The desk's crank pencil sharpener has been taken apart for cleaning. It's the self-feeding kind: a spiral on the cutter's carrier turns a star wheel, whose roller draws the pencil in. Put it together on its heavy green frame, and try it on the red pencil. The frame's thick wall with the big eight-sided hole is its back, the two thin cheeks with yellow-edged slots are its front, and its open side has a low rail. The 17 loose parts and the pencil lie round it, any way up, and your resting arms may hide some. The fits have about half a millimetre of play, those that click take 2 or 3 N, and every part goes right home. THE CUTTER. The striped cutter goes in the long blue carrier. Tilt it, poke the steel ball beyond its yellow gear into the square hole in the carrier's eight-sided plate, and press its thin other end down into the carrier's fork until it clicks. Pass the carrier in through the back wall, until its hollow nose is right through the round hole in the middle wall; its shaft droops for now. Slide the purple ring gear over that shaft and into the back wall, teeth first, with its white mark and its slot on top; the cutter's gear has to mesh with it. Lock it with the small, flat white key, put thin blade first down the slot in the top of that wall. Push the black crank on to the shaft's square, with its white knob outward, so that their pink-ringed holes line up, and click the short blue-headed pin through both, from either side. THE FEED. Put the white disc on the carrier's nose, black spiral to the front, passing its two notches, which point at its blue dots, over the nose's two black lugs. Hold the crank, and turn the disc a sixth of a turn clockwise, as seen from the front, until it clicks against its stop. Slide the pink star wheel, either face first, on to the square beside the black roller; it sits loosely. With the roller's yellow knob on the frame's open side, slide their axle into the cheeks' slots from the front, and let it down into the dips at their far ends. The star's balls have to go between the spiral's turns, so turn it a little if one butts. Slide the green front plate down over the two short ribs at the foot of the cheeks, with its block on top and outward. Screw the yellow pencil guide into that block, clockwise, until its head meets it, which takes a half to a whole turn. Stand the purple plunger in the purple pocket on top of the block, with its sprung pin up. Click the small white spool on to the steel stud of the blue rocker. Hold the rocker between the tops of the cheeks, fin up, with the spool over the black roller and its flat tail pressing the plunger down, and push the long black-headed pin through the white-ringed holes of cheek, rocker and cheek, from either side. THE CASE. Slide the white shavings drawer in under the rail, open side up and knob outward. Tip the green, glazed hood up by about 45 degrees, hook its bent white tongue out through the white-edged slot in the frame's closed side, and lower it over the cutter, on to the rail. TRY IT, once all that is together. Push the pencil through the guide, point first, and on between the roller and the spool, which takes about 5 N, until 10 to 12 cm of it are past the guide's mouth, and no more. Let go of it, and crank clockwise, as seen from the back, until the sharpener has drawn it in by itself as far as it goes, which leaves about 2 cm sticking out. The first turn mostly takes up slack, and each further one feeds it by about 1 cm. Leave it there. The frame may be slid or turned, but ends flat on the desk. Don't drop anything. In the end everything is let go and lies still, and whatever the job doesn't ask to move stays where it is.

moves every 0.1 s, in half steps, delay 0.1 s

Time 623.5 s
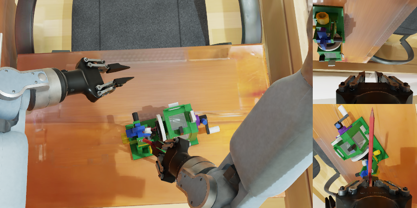C572 R498738305459578548464534413007e567611314 L489727343574556537462490592024e432697227

R424498492512476497494e504550498
R428502490510480497494
R422498492512478499494
R452500495508486500494e508536496
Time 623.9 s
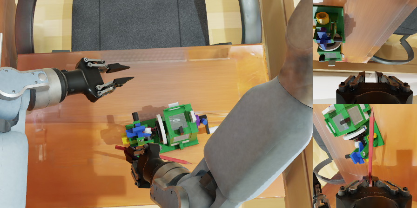C572 R483738302453575546480542412007e563618315 L489727343574556537462490592024e432697227

R454500501508488498494e524546493
R444504501508486496494
R420498500512480499494
R450498503508486500494e500534494
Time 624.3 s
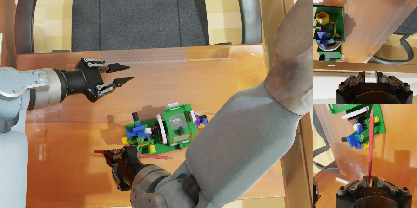C572 R471738301449573545491548413007e561625314 L489727343574556537462490592024e432697227

R452500505508488500494e515544491
R443504509510488499494
R421498508514482499494
R450498507510488499494e496530494
